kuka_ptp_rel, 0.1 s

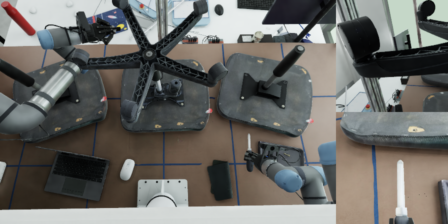R joints -2 -124 126 -45 62 99, 241 -454 89, 44 5 -90, -13 -98 -12, 22. L joints -66 -147 -33 -212 -123 -26, 792 194 385, 39 -88 -28, -91 -34 -22, 0. Camera 124 -29 1131, 32 0 -95, -2 -100 0

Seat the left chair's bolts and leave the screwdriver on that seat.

R: PTP_REL {A1 3.25, A2 0.40, A3 -2.28, A4 5.30, A5 1.87, A6 3.29}
R: GRIP(0.0)
L: PTP_REL {A1 0.84, A2 1.17, A3 -0.70, A4 1.71, A5 0.45, A6 8.03}
L: GRIP(40.0)
